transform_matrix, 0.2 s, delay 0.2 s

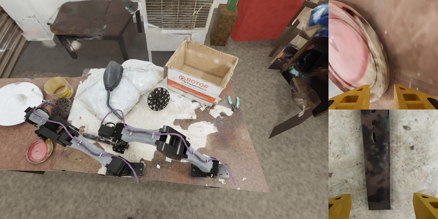R 135 257 82, 5 19 -98, 97 -25 0, 60. L 169 723 33, -41 28 -87, 70 -52 -49, 20. Camera -88 16 950, 46 1 -89, 1 -100 0
right matrix: 0.244 0.968 0.052 0.135 0.949 -0.249 0.191 0.257 0.198 0.002 -0.980 0.082; gripper: 0.060
left matrix: 0.587 0.700 -0.407 0.169 0.810 -0.517 0.277 0.723 -0.017 -0.492 -0.871 0.033; gripper: 0.020

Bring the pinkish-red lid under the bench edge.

right matrix: 0.242 0.969 0.052 0.131 0.950 -0.248 0.191 0.257 0.198 0.003 -0.980 0.065; gripper: 0.059
left matrix: 0.606 0.685 -0.404 0.163 0.795 -0.536 0.282 0.727 -0.023 -0.493 -0.870 0.019
